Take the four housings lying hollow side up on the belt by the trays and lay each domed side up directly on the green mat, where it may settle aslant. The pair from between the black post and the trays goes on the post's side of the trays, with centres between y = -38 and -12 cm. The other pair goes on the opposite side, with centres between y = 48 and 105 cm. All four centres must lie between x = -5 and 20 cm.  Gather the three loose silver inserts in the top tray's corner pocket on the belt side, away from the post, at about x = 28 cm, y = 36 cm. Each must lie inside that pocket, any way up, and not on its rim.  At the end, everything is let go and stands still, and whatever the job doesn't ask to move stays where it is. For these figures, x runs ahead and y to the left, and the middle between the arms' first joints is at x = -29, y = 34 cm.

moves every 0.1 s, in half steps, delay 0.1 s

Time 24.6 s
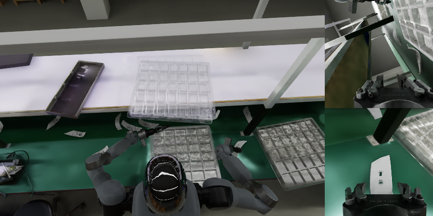C556 R642853393564567537574459446068e625773285 L508820425593501536487594530029e394774330

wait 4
R495488497 L500502498509500504500
R487476493 L500504498521500507500
R479444493500498498500 L506506493534502511500
R474424489 L508510492544500515500
R460420511501492502500e526458511 L508508492534500513500
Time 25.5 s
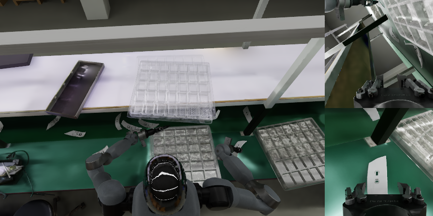C556 R640846391565567536573459446068e626770284 L507821425593501537480585549029e395774330

R450426527503488505500e523458522 L509506490525502508500
R432456557504482509500 L509504490514502503500
R412494579504476517500 L506504493
R401516589503474521500e488516548 L503504495
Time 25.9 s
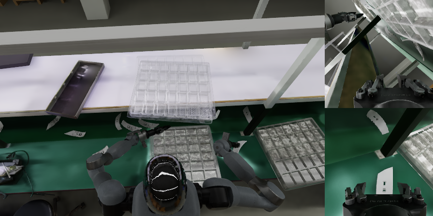C556 R628835399556570543581464453068e629765288 L508822424593500537476575561029e395775330

R405518590503474519500e488512555 L505502495
R405518591503472519496 L505502495
R405522591503472519500 L506502493
R407522592503474519495 L503502495
